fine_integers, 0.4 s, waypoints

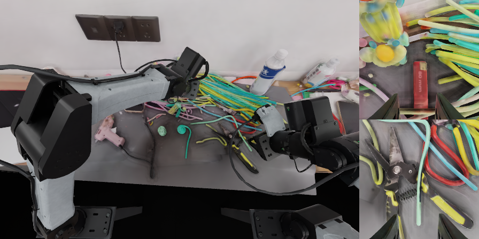R 235 -228 85, 41 21 -89, 45 -89 0, 37. L 453 -13 63, 60 -17 -79, -29 -96 -1, 34. Camera 59 4 557, 46 1 -89, 2 -100 -1
23456,-22774,8499,-28662,-6797,-6978,3651,45345,-1289,6279,28597,-4298,9942,3428

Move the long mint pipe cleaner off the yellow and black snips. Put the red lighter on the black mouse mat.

23250,-22740,2740,-28893,-6375,-7024,3636,47577,-2642,1949,28599,-4260,9977,3429
